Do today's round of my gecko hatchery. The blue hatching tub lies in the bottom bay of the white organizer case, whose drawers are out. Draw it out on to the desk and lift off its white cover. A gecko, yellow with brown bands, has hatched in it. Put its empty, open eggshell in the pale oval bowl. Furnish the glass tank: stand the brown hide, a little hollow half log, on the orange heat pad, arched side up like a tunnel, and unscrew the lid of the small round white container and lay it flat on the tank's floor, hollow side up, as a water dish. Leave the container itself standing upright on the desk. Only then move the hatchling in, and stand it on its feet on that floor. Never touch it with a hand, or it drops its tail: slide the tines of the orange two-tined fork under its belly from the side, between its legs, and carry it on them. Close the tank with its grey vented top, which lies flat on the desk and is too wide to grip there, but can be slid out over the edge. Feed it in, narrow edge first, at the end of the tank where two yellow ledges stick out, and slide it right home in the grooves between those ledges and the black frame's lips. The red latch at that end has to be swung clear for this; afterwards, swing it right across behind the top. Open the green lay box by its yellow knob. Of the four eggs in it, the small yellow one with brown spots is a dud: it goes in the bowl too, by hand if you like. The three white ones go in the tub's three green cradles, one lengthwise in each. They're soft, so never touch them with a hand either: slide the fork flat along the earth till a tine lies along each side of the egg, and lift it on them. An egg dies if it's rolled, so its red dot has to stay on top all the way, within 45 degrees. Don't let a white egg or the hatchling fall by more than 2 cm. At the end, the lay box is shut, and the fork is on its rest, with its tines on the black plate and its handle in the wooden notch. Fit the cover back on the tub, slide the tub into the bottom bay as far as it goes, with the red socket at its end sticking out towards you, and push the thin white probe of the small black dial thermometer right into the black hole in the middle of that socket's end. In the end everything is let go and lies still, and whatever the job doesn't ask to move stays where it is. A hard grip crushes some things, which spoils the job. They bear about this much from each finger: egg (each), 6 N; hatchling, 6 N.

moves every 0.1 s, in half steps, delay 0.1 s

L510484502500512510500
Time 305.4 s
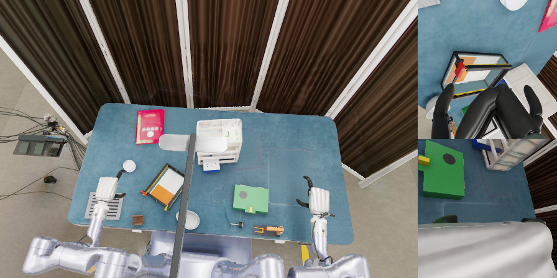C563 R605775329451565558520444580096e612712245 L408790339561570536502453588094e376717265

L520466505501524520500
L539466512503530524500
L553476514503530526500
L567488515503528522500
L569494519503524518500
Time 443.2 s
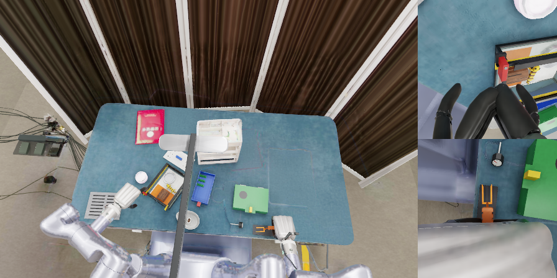C563 R577803293468595503500497600014e612711238 L424808327548588496554475580075e387719289

R500512502496512498490
R500514502496512498490
R500512502496510498490
R500506502498506498490
hold
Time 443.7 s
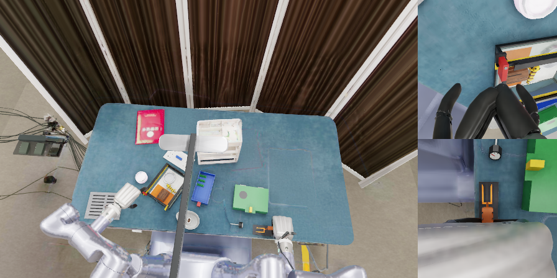C563 R577806293471596502508500600014e611717237 L424808327548588496554475580075e387720289

hold
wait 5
R498518500 L500512500
R498536502500502502490 L500526500
R498530500 L500532498
R498518500 L502532498500502498500
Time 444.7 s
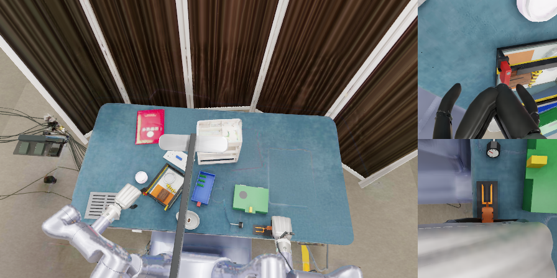C563 R577811293470595503510500600014e611720237 L424812327548588496554475580075e387723288

R500510500500500500524 L498518490
R500504500500500500524 L493506480
R500484500500500500516 L489500478
R500466498500500500505 L487502481
R506460498 L483502483
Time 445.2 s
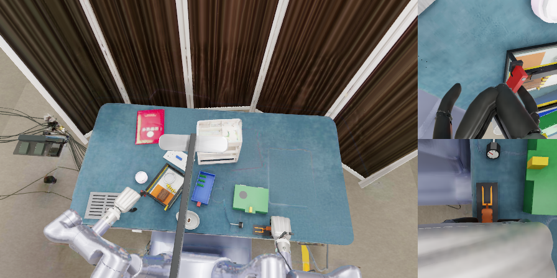C563 R576808294470595503510500600028e611720237 L422815323548587495554474580075e387726285

R506462496 L481500485
R506478496 L479500489
R504494496 L478500493
R504502496 L476500499
R504502496 L478500503
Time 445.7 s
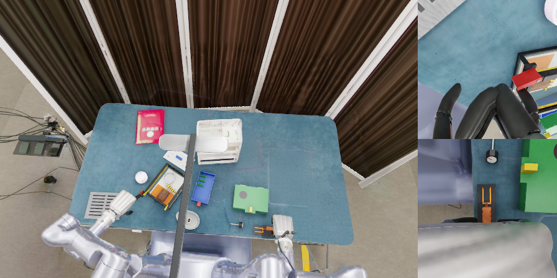C563 R577803294470595503509499600028e611715237 L417815321549587495554474580075e385726283

R502502496 L494478500
R502502496 L506456496
R502500498 L502438500496496500484
L490434504490490502484
L469462513482484503492
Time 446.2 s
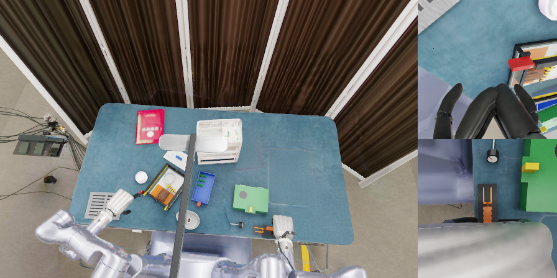C563 R577803293470595503510500600028e611715237 L417805320549587493551478583063e384718285

L449492520476480503500
L437512523478480503500
L435518525482482503500
L445518519486488505500
L445516519486488505500
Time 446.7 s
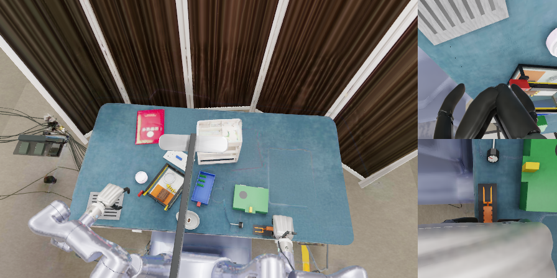C563 R577803293470595503510500600028e611715237 L404807325550585485536495593063e385708289

L437520523484486503500
L437518523486486505500
L439516523484486505500
L437516523480486501500
L443512523486488503500
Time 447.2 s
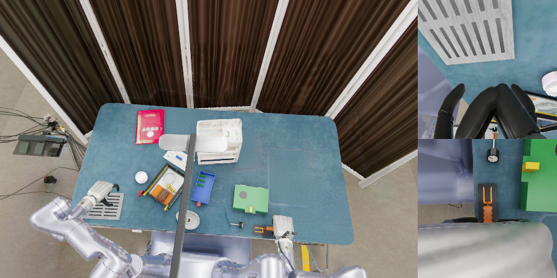C563 R577803293470595503510500600028e611715237 L388812330554582479522510597063e387706292

L455512516486490505500
L463514512486490503500
L467510514488492503500
L474508509490492502500
L484504507494496502500
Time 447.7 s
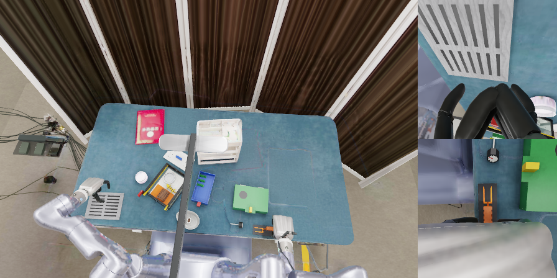C563 R577803293470595503510500600028e611715237 L379815333554580475512522597063e389707294

L490508504494496500500
L490512502492496500500
L492512502492496502500
L492510504492496502500
L492510506492494500500
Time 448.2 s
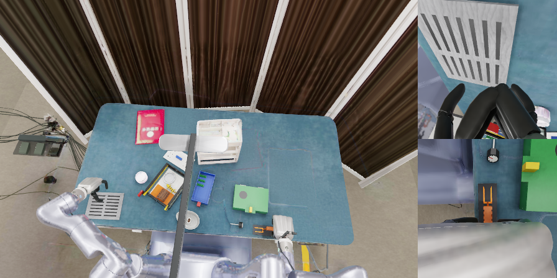C563 R577803293470595503510500600028e611715237 L376817334556579473507528596063e390708296

L490510504494494502500
L494508502496496502500
L498504502
hold
hold
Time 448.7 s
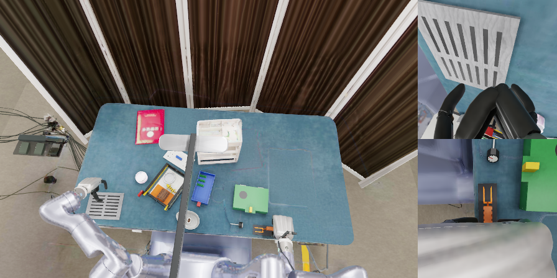C563 R577803293470595503510500600028e611715237 L375819334556578472503531595063e391709297

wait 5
L500516502
L500534502
L502530494
L504518492
L500510496
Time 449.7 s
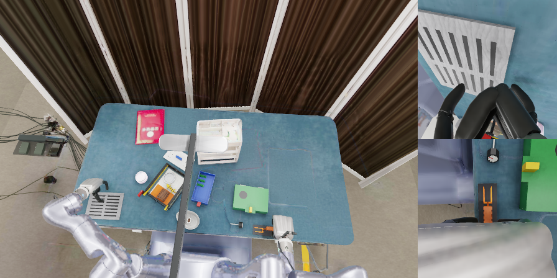C563 R577803293470595503510500600028e611715237 L375824334556578472503531595063e391713296

L500510496
L499506488
L499502482
L501502468
L498502460
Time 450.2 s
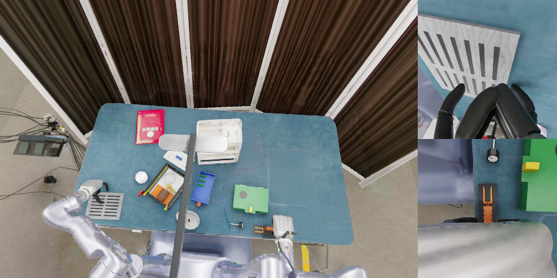C563 R577803293470595503510500600028e611715237 L375825332555579473504530595063e390714295

L498500456
L498500456
L498502456
L498502456
L498500454
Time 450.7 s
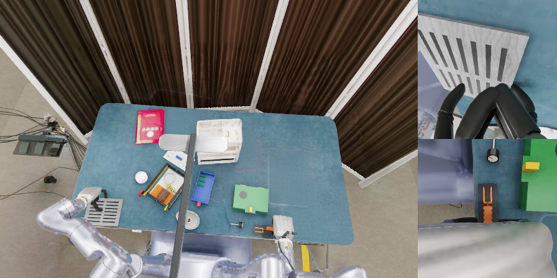C563 R577803293470595503510500600028e611715237 L375825322555579473504530595063e388712292

L498500454
L499502470
L500486490
L500470500
L496462508
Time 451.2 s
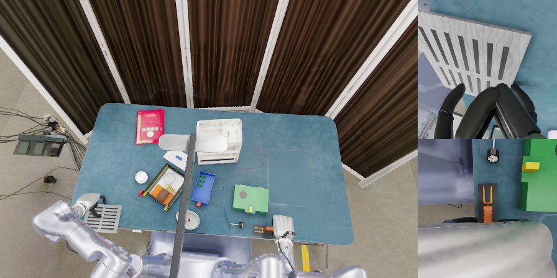C563 R577803293470595503510500600028e611715237 L375822316556578472503531595063e386710290

L496460510
L498476506
L500490504
hold
hold
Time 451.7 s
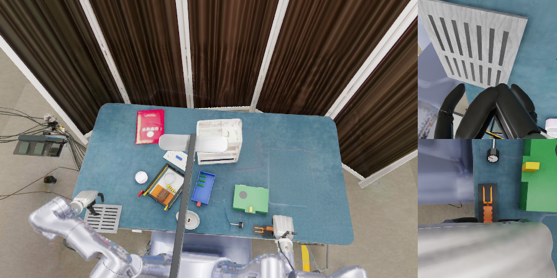C563 R577803293470595503510500600028e611715237 L375818318556578472503531595063e386705291

hold
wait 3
L494494492498488490467
L489488484495474482467
L481488477493470484491
L483488477493470484500
